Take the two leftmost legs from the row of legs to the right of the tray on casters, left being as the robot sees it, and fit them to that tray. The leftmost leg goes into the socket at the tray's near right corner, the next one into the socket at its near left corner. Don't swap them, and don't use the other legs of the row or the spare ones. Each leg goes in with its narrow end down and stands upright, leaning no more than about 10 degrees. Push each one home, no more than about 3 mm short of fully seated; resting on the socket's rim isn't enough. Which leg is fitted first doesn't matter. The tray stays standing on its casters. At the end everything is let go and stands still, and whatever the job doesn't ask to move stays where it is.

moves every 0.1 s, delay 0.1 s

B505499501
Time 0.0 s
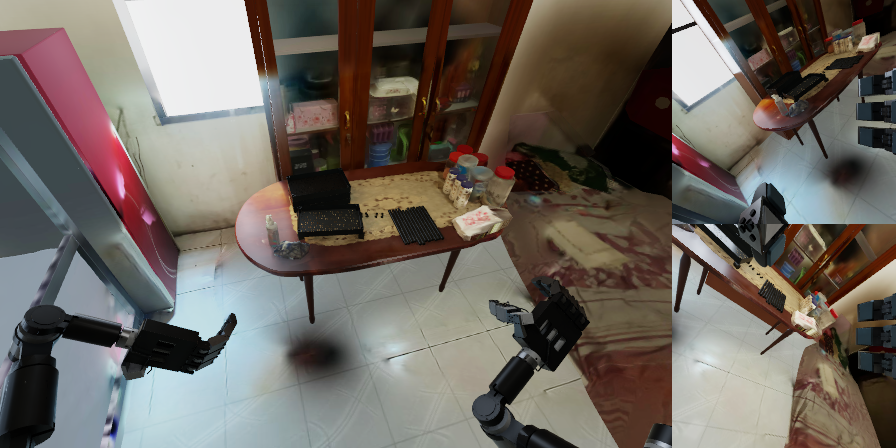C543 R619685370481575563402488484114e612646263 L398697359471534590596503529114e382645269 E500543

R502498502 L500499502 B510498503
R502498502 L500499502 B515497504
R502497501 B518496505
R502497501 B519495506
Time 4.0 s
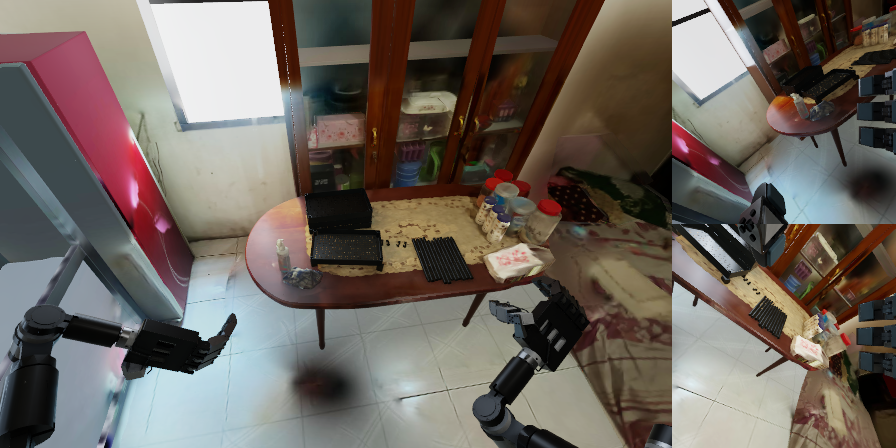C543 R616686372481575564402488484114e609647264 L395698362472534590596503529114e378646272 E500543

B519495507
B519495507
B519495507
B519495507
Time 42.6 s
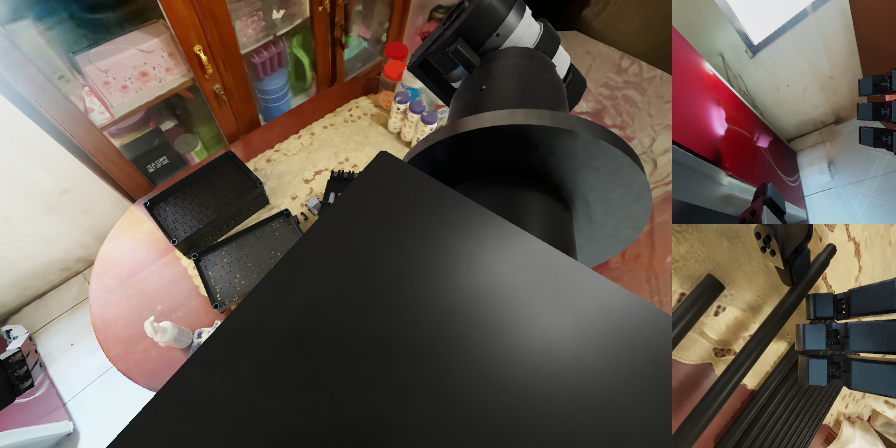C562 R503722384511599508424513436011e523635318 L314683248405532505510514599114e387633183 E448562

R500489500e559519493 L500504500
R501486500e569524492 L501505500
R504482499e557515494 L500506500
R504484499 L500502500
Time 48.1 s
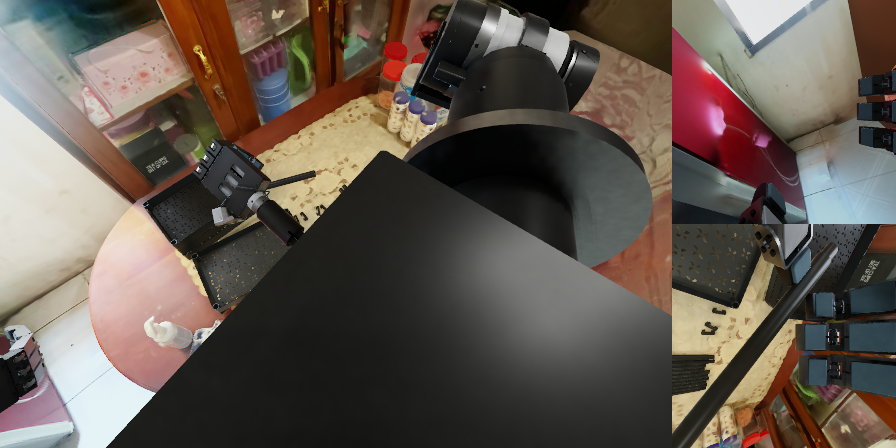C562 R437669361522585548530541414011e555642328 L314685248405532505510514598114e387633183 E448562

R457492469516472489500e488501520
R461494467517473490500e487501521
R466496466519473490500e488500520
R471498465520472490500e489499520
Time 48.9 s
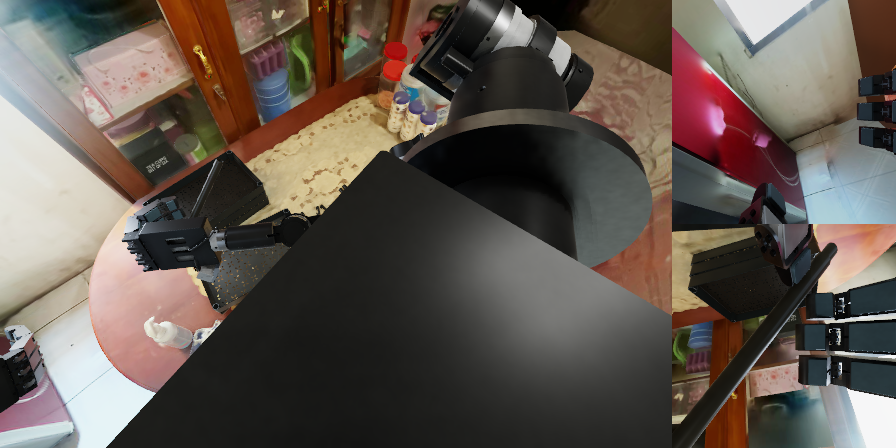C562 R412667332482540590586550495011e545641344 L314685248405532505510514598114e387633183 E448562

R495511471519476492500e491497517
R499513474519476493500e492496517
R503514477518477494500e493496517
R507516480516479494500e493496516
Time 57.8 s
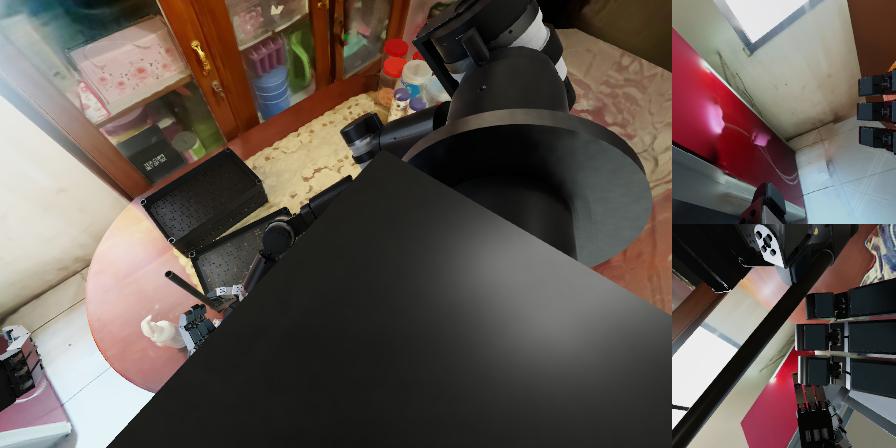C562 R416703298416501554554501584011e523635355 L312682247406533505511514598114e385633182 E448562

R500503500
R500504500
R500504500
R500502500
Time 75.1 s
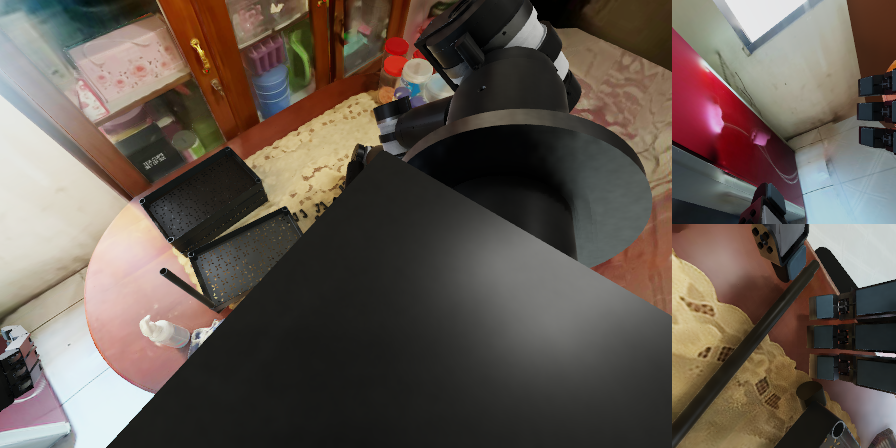C563 R516724335503600502572497569031e536641360 L312688245406533506512514598114e383639180 E448562

hold
hold
hold
hold
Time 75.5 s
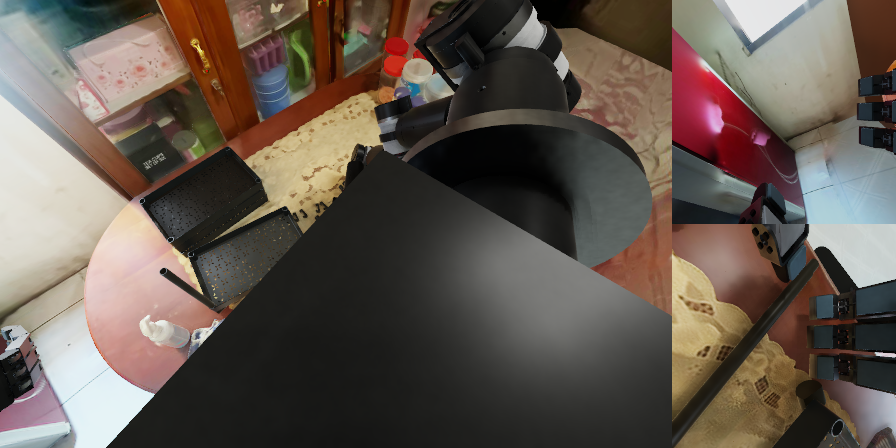C563 R516724335503600502572497569031e536641360 L312688245406533506512514598114e383639180 E448562

R500504501
R500508501
R500511501
R500511501
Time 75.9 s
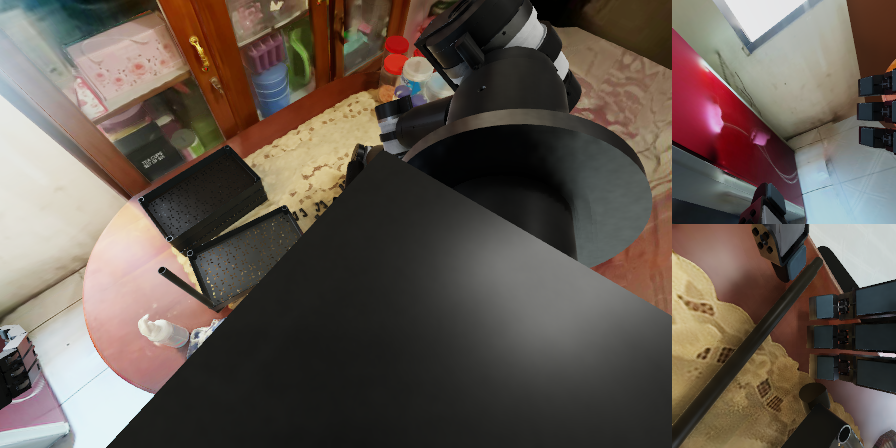C562 R517720344503600502572496570031e537637370 L314682253406533506511514598114e385635188 E448562

R500510501
R500510502
R500508501 L500497500
R500507500 L500497500
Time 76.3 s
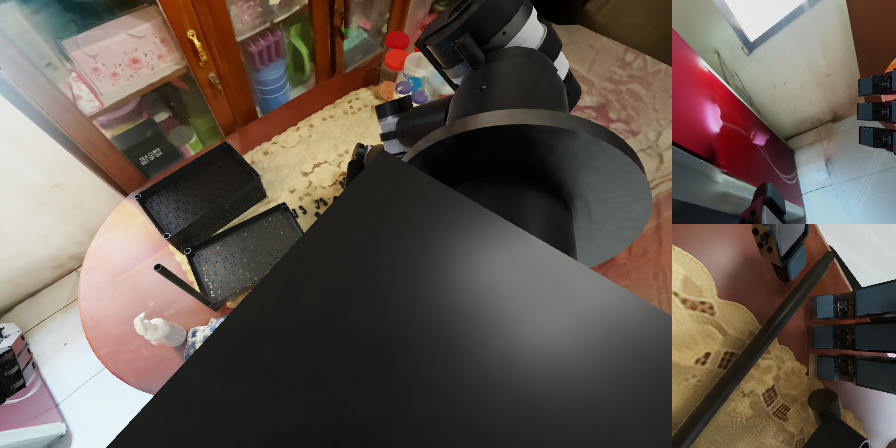C562 R519718340503600502573496569031e539635365 L314677251406533507512514598114e384633186 E448562

R500504500500501500492 L500497500
R500504500500501500492 L500497500
R500503500500500500496 L500497500
R499503499500500500493
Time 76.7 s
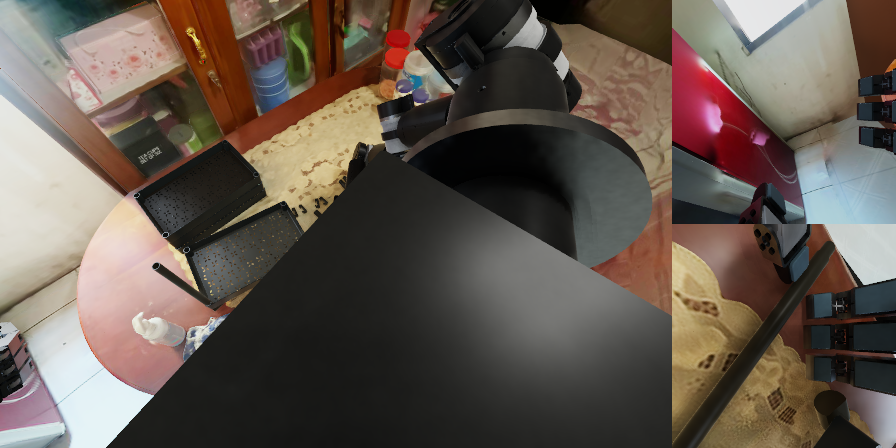C563 R521718338503600502573496568016e541635364 L315675249406533507512514598114e385632184 E448562

R499502499500500500496
R499502500499500500495
hold
hold
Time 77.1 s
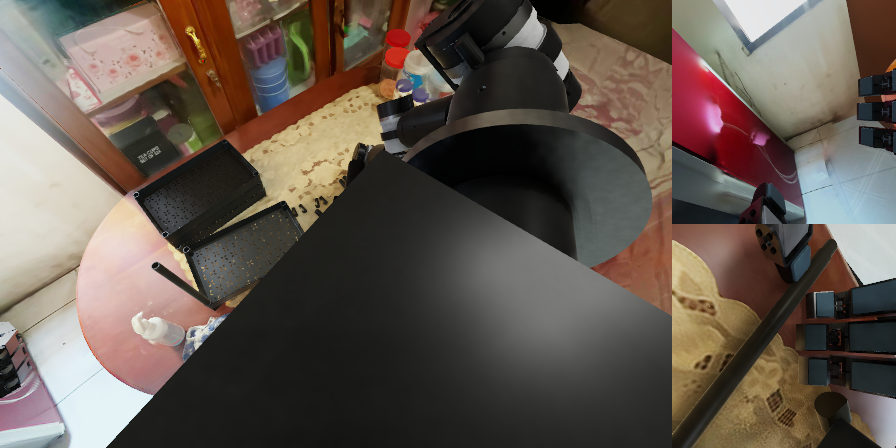C563 R520718338504600501573497568012e542635364 L315674249406533507512514598114e385632184 E448562

R500496500
R500490499
R501487501
R501487502e523494509
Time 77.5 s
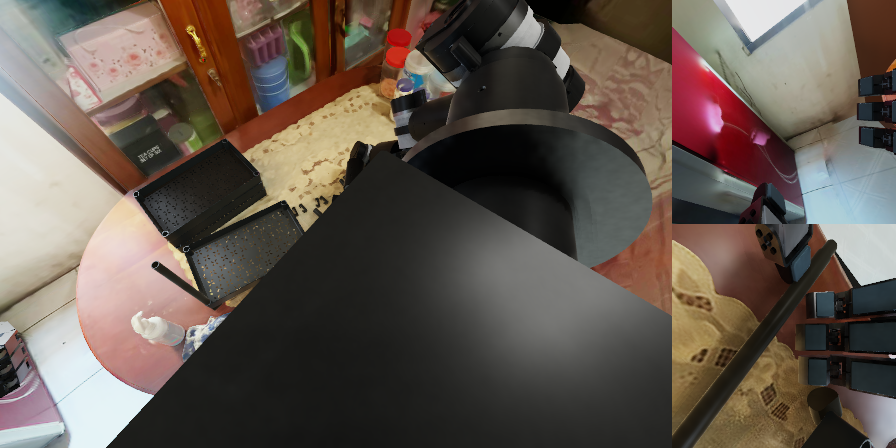C563 R520714338503600501573497569011e550633367 L315673249406533507512514598114e385632184 E448562

R501487502
R501489501
R501488501
R500487501
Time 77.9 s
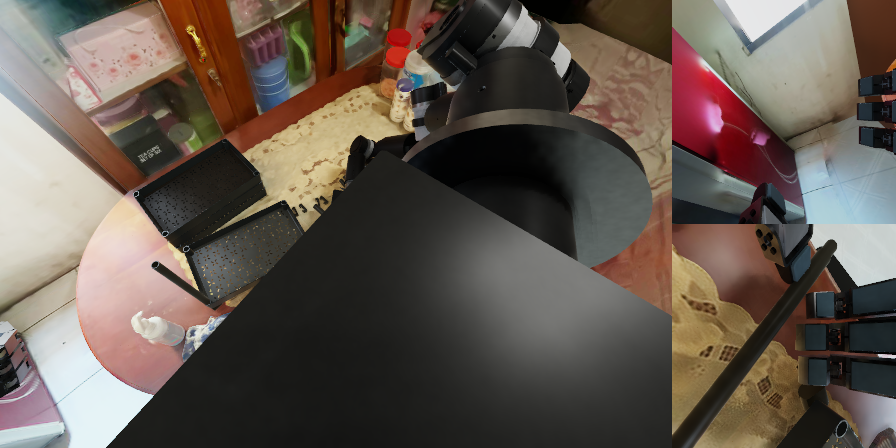C563 R520708338503600501573497569011e558632370 L315673249406533507512514598114e385632184 E448562

R500487501
R500487500
R500486500
R500486501
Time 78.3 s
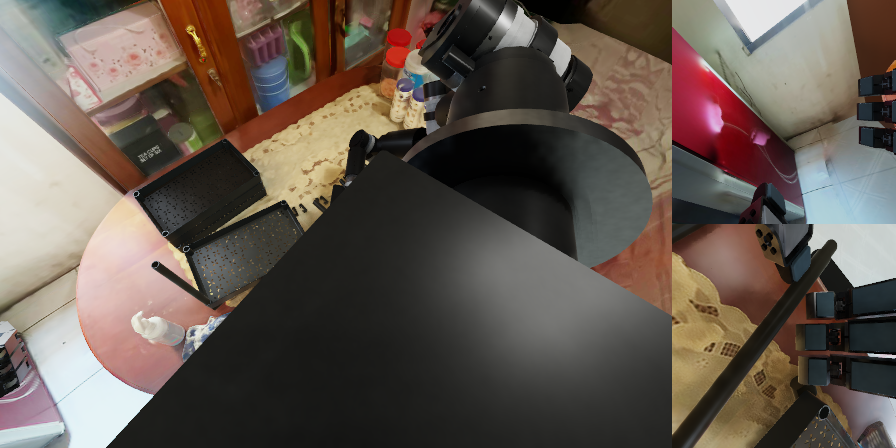C563 R520703338503600502573497569011e564630372 L315673249406533507512514598114e385632184 E448562

R500491501
R500497501
hold
hold
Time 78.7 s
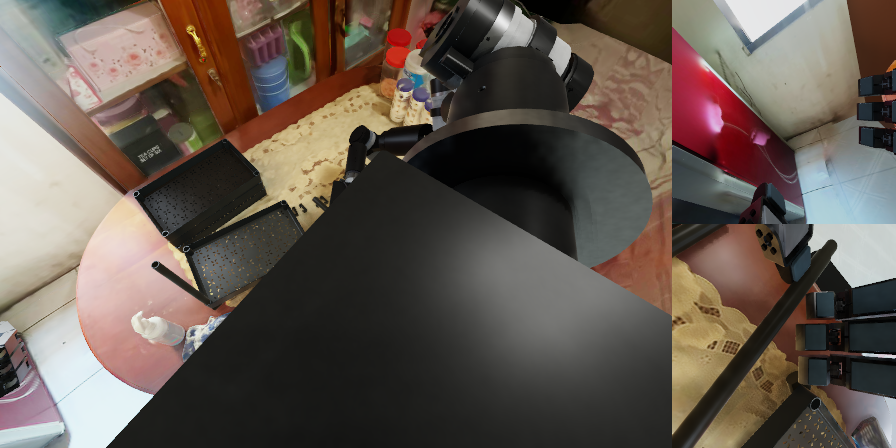C563 R520700338503600502573497569011e568628374 L315673249406533507512514598114e385632185 E448562

hold
R496497500506501505500
R491493500513502509500
R495495501509502506500
R495496501509502506500
R491494500513502509500
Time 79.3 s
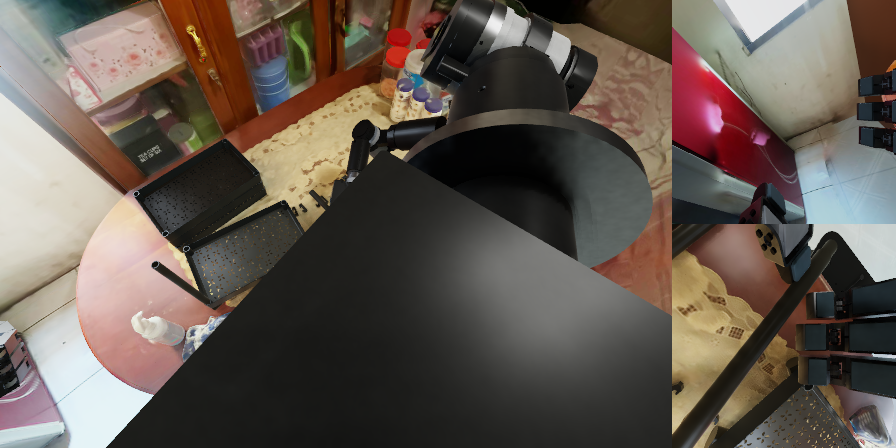C563 R516698338493598517575494566012e577623375 L315673249406533507512514598114e385632185 E448562

R495496501508501506500
R495496501508502506500
R490494501512503509500
R490493501514503510500
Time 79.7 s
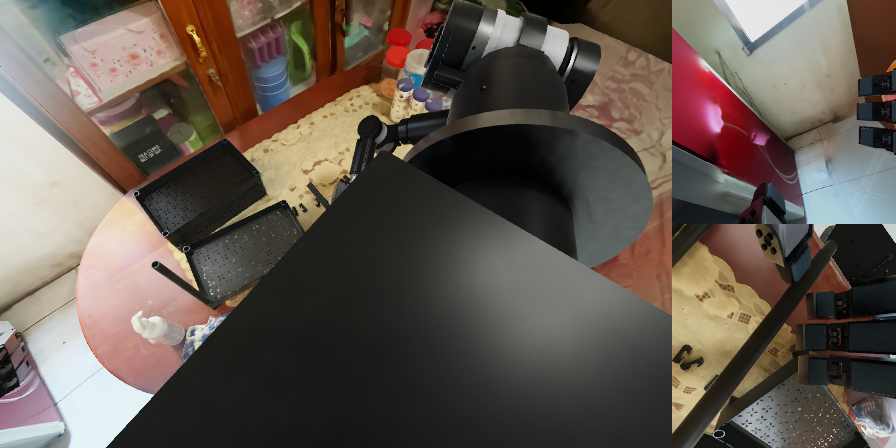C563 R512695338482593532578494562012e586618377 L315673249406533507512514598114e385632185 E448562

R491493501515503510500
R490493501515503510500
R490494501514502510500
R490494501513502509500
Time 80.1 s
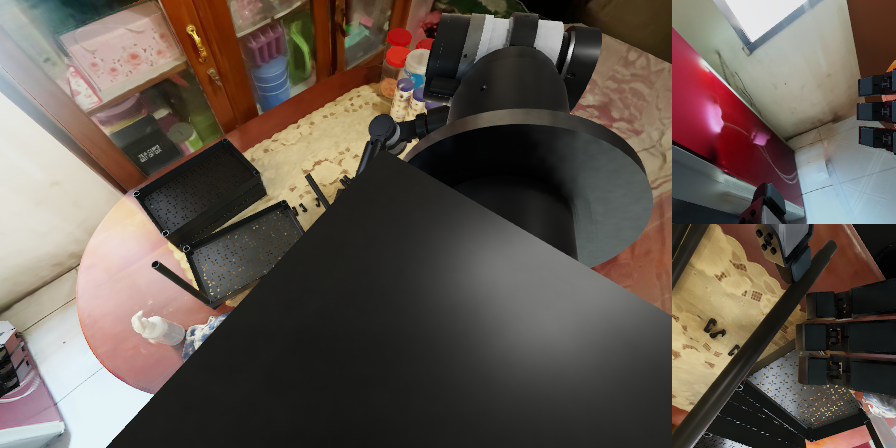C563 R508692339471580552582493557011e595611378 L315673250406533507512514598114e385632185 E448562

R490494501513503509500
R489494500514503510500
R490494500514503510500
R490494501513503510500
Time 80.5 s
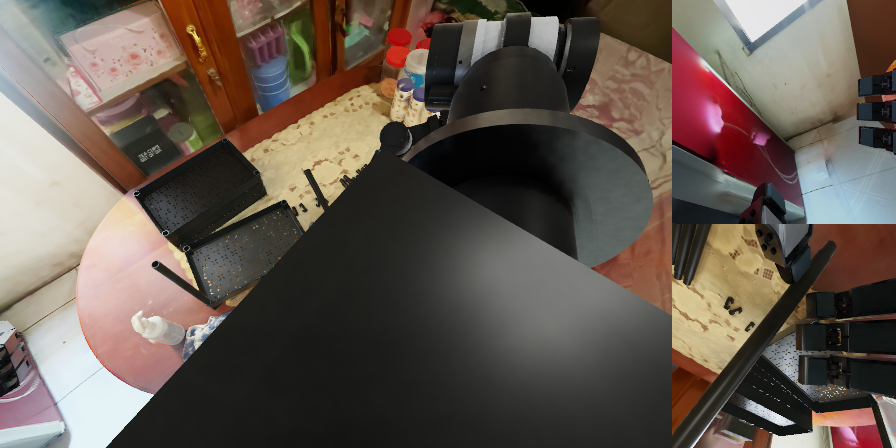C563 R503689339463563568585493552011e599607377 L315673250406533507512514598114e385632185 E448562

R490495500513502509500
R493497499508501506500
R494497500507501506500
R493497500509502507500
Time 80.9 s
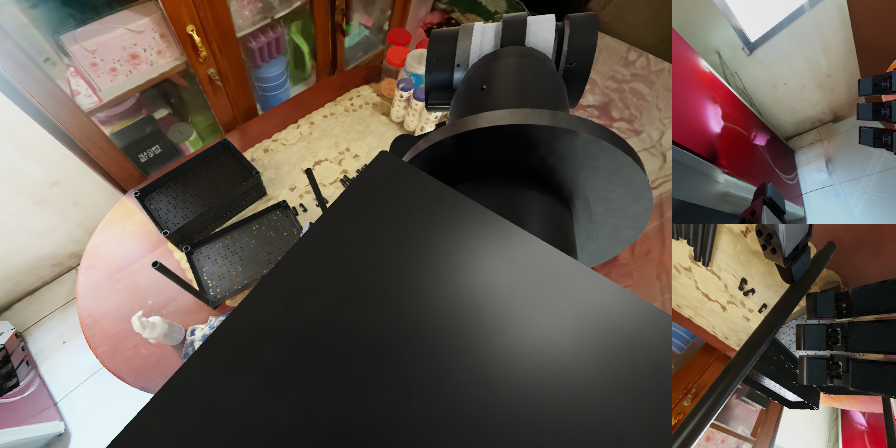C563 R499687340459548578587495549011e602607375 L315673250406533507512514598114e385632185 E448562

R493497499509502507500
R493497500508502506500
R494497500508501506500
R494497499508501506500
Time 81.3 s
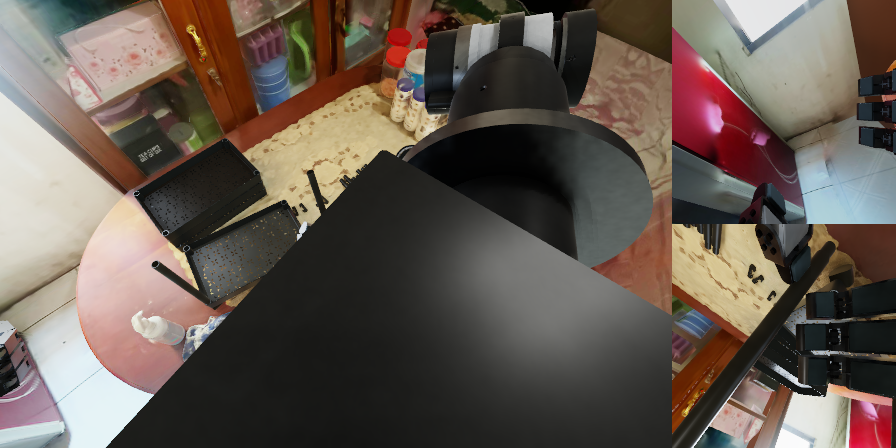C563 R497686340457534584589496546011e603608371 L315673250406533507512514598114e385632185 E448562

R495498499507501505500
R495498500506501504500
R495498500505501504500
R495498500505501504500
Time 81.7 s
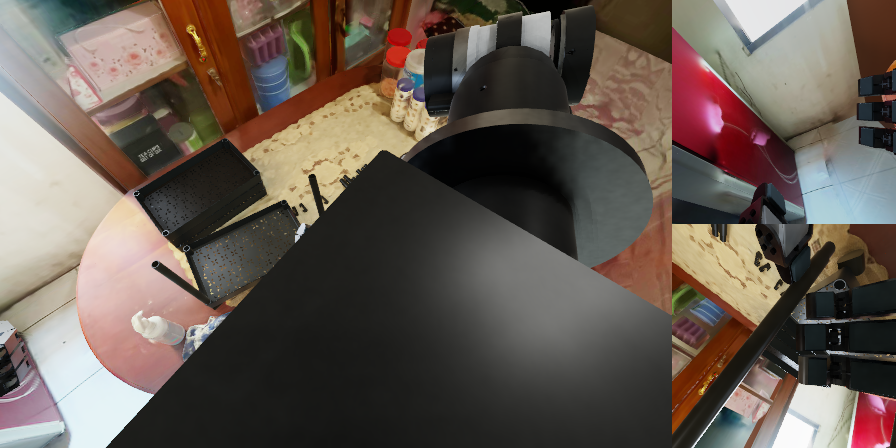C563 R495685340457523587590498545011e605611366 L315673250406533507512514598114e385632185 E448562

R497499500505501503500
R497499500504501503500
R497499499504501503500
R498500500503501502500
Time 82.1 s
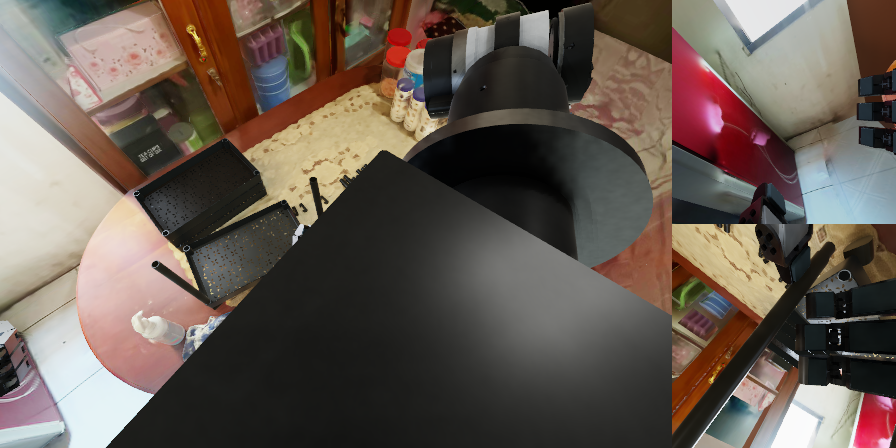C563 R493684340457515589590499543011e606612362 L315673250406533507512514598114e385632185 E448562

R498500500503500502500
R498499500503500502500
R498499500502501502500
R498500499502501502500
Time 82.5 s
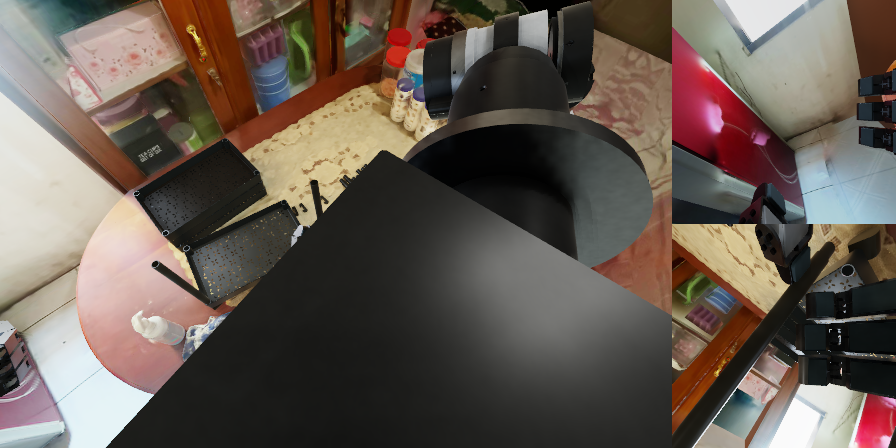C563 R492684340458511590590500543011e607613359 L315673250406533507512514598114e385632185 E448562

R498500500503501502500
R498500500503500502500
R498500500503500502500
R498499500503501502500
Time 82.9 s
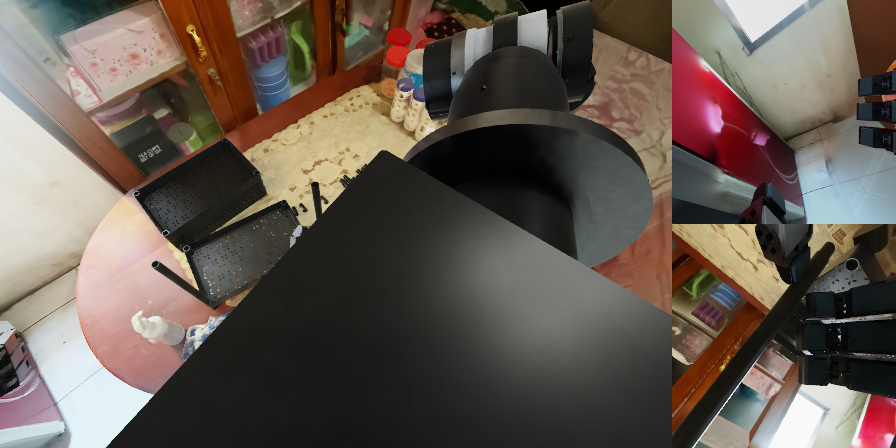C563 R491684340458505591591501542011e608614356 L315673250406533507512514598114e385632185 E448562

R498499499503501502500
R497500500503501502500
R498500500
Re499501502
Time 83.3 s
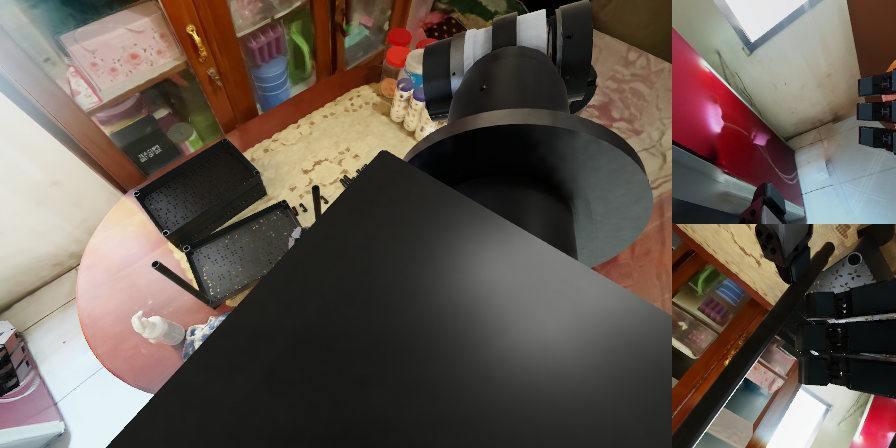C563 R491683340459501591591501541011e608615353 L315673250406533507512514598114e385632185 E448562

hold
hold
hold
hold
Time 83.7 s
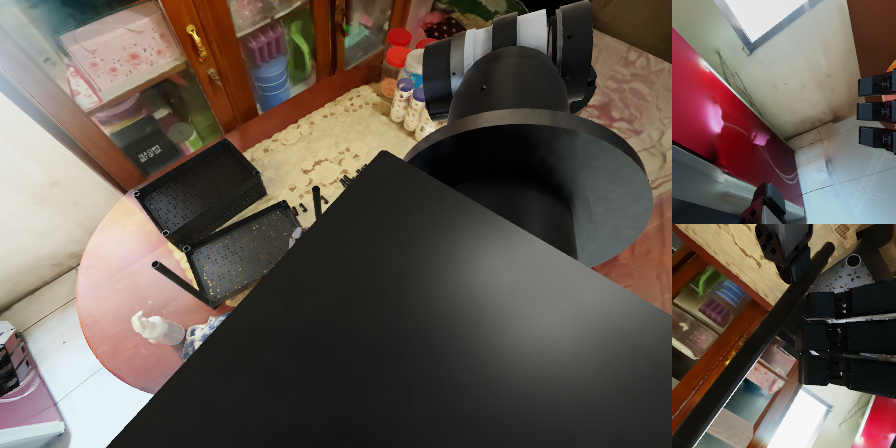C563 R491684340459501591591501541011e608615353 L315673250406533507512514598114e385632185 E448562

hold
hold
R497501498
R494503497
R492502497
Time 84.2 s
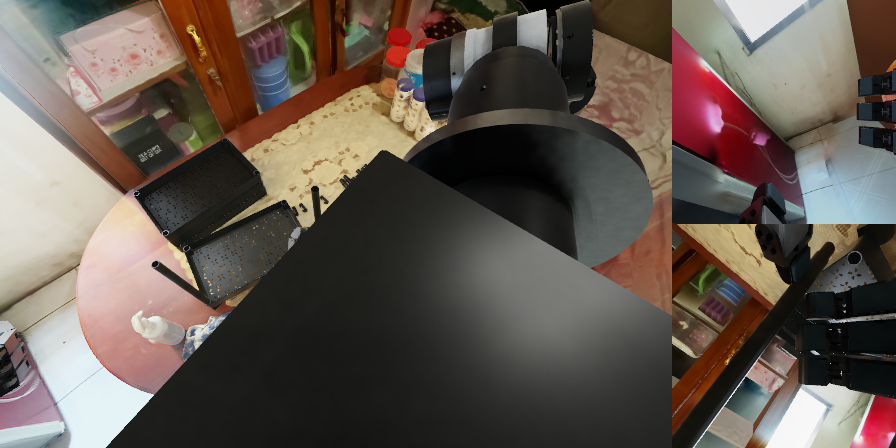C563 R489684339459501591591501541011e607616352 L315673250406533507512514598114e385632185 E448562

R493502497
R495502497
R495502498
R495502498
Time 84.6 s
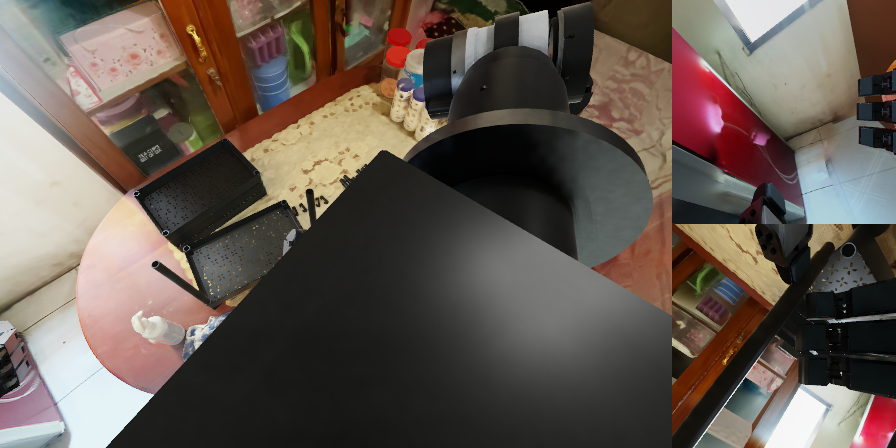C563 R487684338459501591591501541011e606618350 L315673250406533507512514598114e385632185 E448562

R497501499
R498501499
R497502499
R497502498
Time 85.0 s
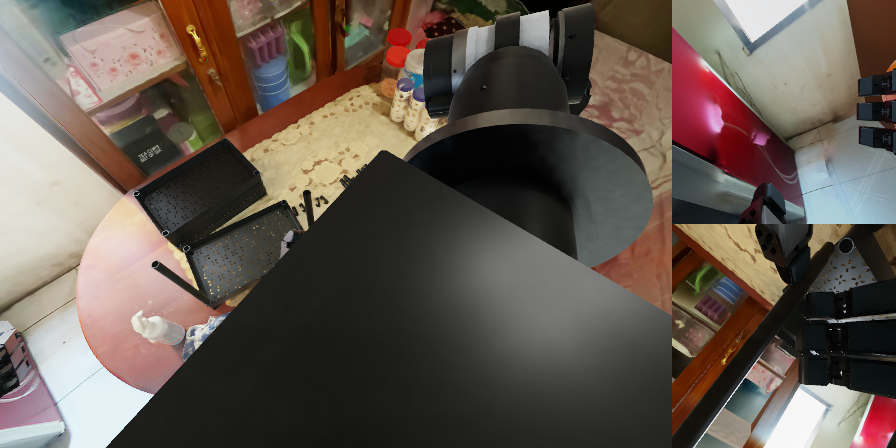C563 R486685338459501591591501541011e605620349 L315673249406533507512514598114e385632185 E448562

R497502498
R497502499
R498502499
R498502499
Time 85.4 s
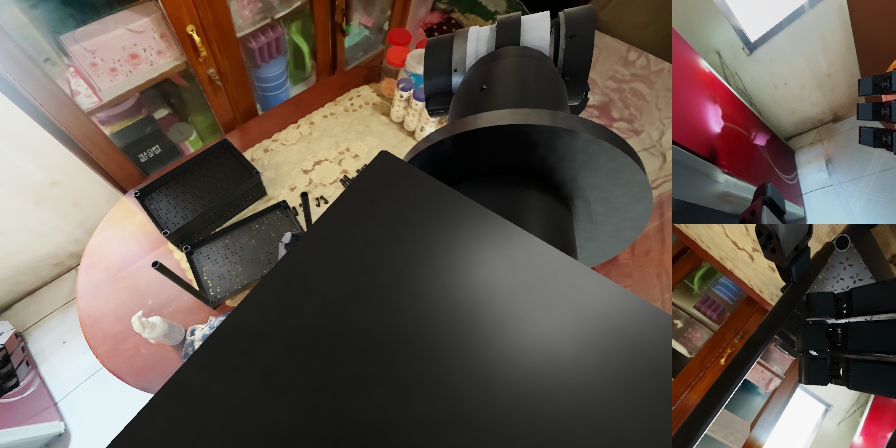C563 R485685337459501591591501541011e604621348 L315673249406533507512514598114e385632185 E448562

R498502499
R498501499
hold
R499502499
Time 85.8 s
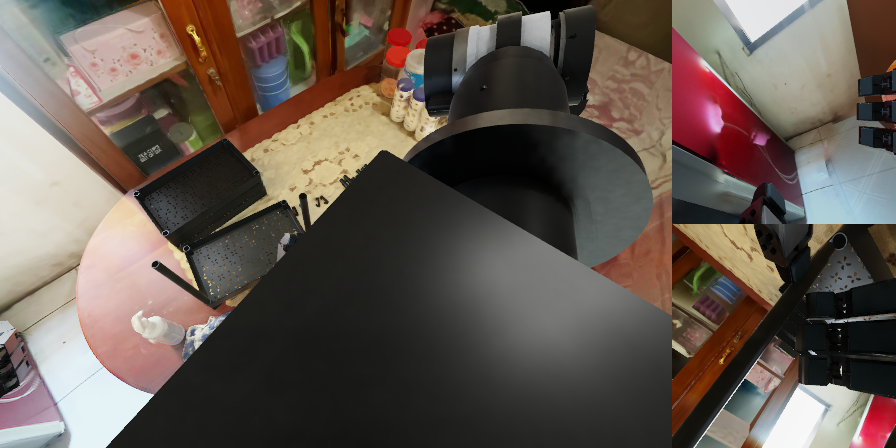C563 R484686337459501591591501541011e603621348 L315673249406533507512514598114e385632185 E448562

R499503499
R499503500
R499502500
R499502499
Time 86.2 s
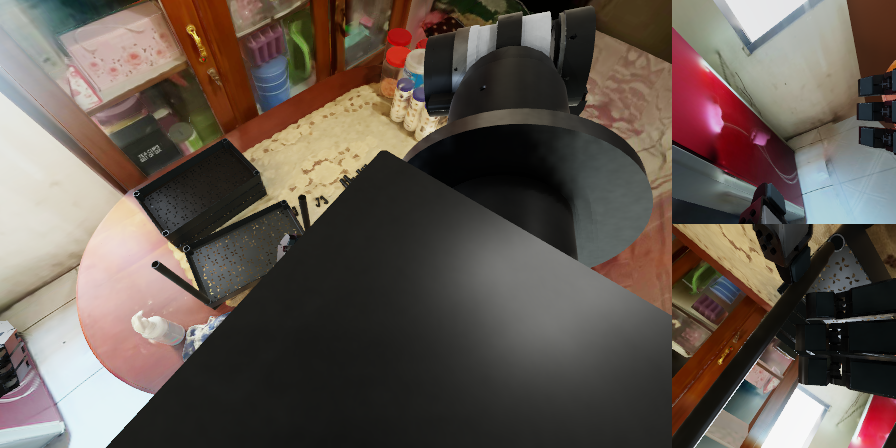C563 R484687337459501591591501541011e603622348 L315673249406533507512514598114e385632185 E448562

R499502499
R499502500
hold
hold
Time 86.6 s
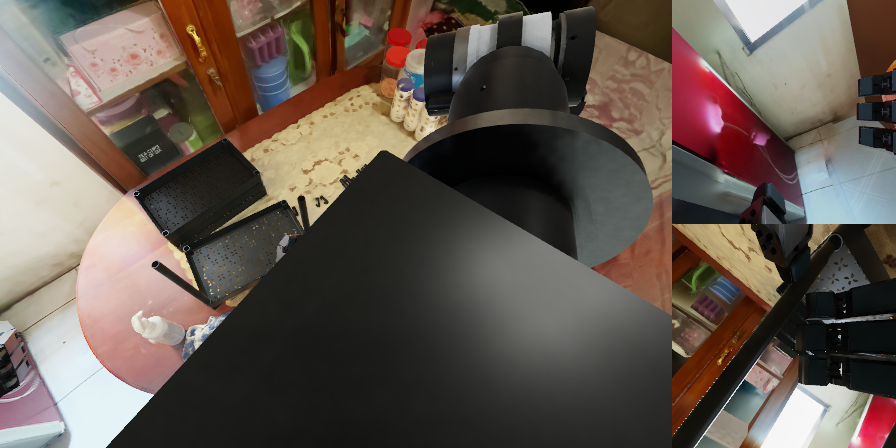C563 R483687336459501591591501541011e602622347 L315673249406533507512514598114e385632185 E448562

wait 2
R500502499
R500503499
R500502499
R500502499
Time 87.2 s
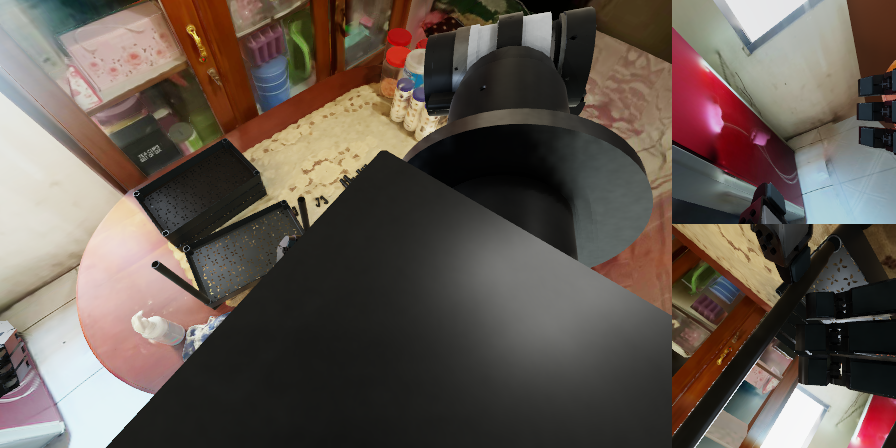C563 R483688336459501591591501541011e602622347 L315673249406533507512514598114e385632185 E448562

R500503500
hold
hold
hold
